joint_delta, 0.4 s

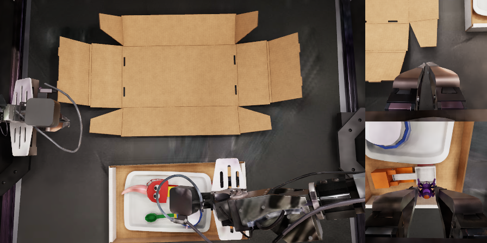R joints 14 16 14 -1 61 13, -92 -88 71, 0 0 -100, 100 3 0, 21. L joints 27 -39 69 -15 37 35, 64 270 85, 0 -43 -90, -100 0 0, 0. Camera -10 5 717, 12 0 -99, 0 -100 0

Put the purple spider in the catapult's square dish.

R500518509499471500479
